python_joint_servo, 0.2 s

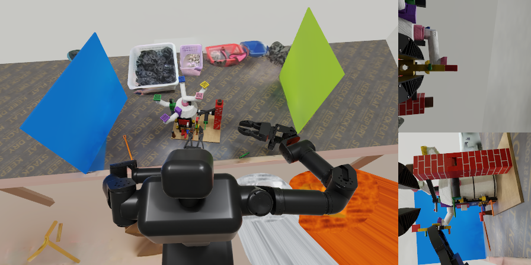R joints 63 -86 -41 -110 103 17 -47, 409 -253 204, 37 92 -13, -92 38 8, 26. L joints -42 31 -92 -118 13 -7 82, 400 -29 224, 90 -16 40, -18 -98 0, 22. Camera -167 -34 1178, 49 0 -87, -3 -100 -1
right.servo_j([1.105, -1.502, -0.722, -1.914, 1.806, 0.301, -0.826])
right.gripper.move(0.026)
left.servo_j([-0.734, 0.543, -1.605, -2.054, 0.224, -0.122, 1.423])
left.gripper.move(0.022)

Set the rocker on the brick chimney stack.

right.gripper.move(0.027)
left.servo_j([-0.625, 0.505, -1.482, -2.028, 0.179, -0.078, 1.355])
left.gripper.move(0.000)
